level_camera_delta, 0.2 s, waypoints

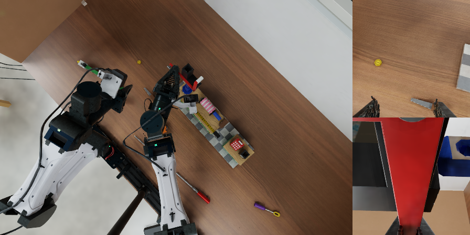R -8 611 205, 33 0 94, 1 100 0, 10. L -175 683 183, 41 62 67, 85 0 -52, 39. Camera 911, -1 99 11, 100 1 0

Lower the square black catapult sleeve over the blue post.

R502470496505500501490 L500500500500500500501
